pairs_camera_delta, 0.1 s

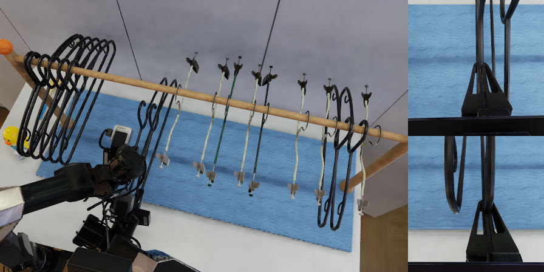R -180 162 913, 22 -64 73, 97 21 -10, 4. L -189 37 882, 17 -39 90, 97 22 -9, 4. Camera 982, 0 -42 -91

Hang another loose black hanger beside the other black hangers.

R: position x=-6 y=-3 z=-1 rotation rx=+0.4 ry=-0.3 rz=+0.2 grip=-4 | L: position x=+0 y=+0 z=+0 rotation rx=+0.1 ry=+0.1 rz=+0.0 grip=-4
